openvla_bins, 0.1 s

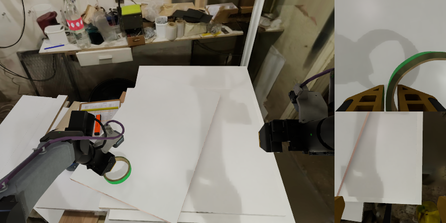R 276 65 480, -1 22 98, 100 3 0, 93. L -194 167 692, 21 39 90, 84 40 -37, 9. Camera 712, -1 -65 -76

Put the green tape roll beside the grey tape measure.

128 128 128 128 128 128 255 109 127 129 128 122 121 0
